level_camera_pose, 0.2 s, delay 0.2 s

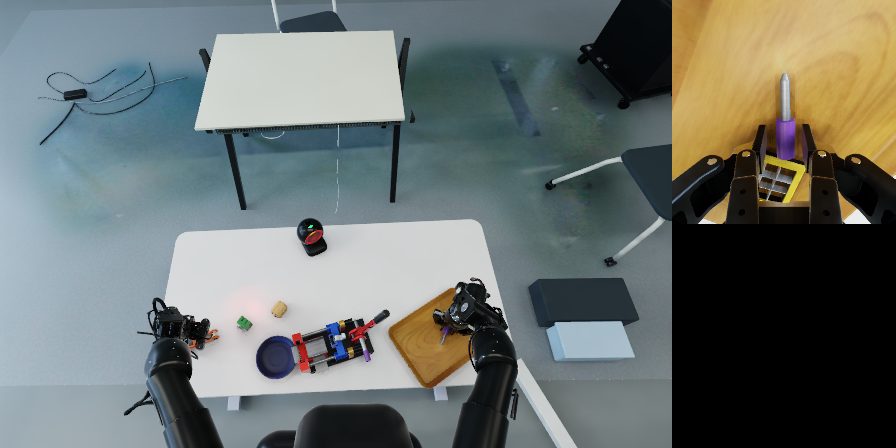R 350 1273 310, -3 100 -5, -90 0 44, 34. L -515 1272 269, -17 98 3, -10 1 -99, 54. Camera 1292, -2 87 49, 100 2 0
R588818328497600495410500544034 L371818317483598503490501401054

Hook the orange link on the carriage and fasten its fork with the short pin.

R587819328497600495410500544000 L371819317483598501490499401012
